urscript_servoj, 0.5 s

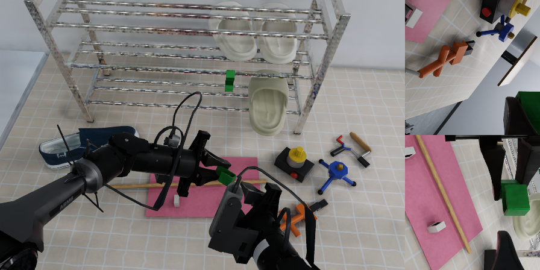R joints 70 75 -53 -63 49 23, 245 -41 239, 81 28 -52, 59 -29 76, 46. L joints -23 99 -65 -76 47 -16, 340 -3 178, 20 -85 -48, 59 -29 75, 21. Camera 10 11 764, 58 5 -81, 8 -100 0
servoj([1.2288, 1.3008, -0.9171, -1.0931, 0.8564, 0.4062]) # right
rq_move(137) # right
servoj([-0.3966, 1.7196, -1.1386, -1.3297, 0.8215, -0.2734]) # left
rq_move(201) # left

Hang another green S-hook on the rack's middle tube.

servoj([1.2231, 1.3061, -0.9150, -1.1017, 0.8485, 0.4089]) # right
rq_move(139) # right
servoj([-0.3982, 1.7143, -1.1421, -1.3354, 0.8247, -0.2707]) # left
rq_move(255) # left
